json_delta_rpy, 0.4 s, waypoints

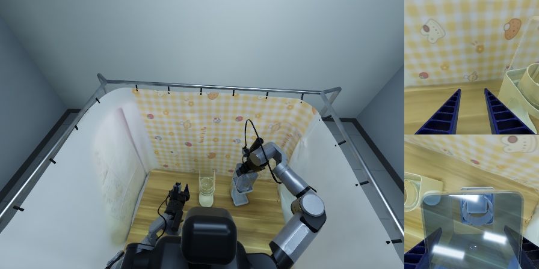R 476 -249 336, 23 12 -96, 31 -95 -5, 97. L 447 122 224, 95 -15 -27, -15 -99 1, 40. Camera -60 -7 1278, 66 2 -75, 4 -100 1

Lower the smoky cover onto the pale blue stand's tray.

{"right": {"position": {"x": 4.8, "y": -8.3, "z": -11.9}, "rotation": {"roll": -1.5, "pitch": -0.8, "yaw": -1.4}, "grip": 0.74}, "left": {"position": {"x": 0.0, "y": 0.1, "z": 0.0}, "rotation": {"roll": -0.1, "pitch": 0.0, "yaw": 0.0}, "grip": 0.39}}
